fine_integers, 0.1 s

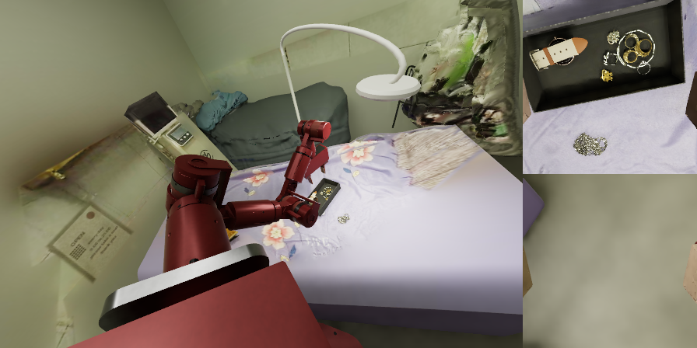R 518 -402 -19, 52 2 -85, 0 -100 -2, 74. L 517 619 173, 5 6 -100, 99 12 6, 73. Base. Head 68 56. Camera 232 67 804, 8 78 -63, 85 -37 -36
51796,-40158,-1878,-30037,142,-8494,7389,51683,61853,17256,20770,23527,1202,7341,0,0,0,11806,9763

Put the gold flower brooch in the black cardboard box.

51785,-40155,-1902,-30037,139,-8494,7389,51944,62833,17647,23553,22213,2205,7400,0,0,0,11785,9759
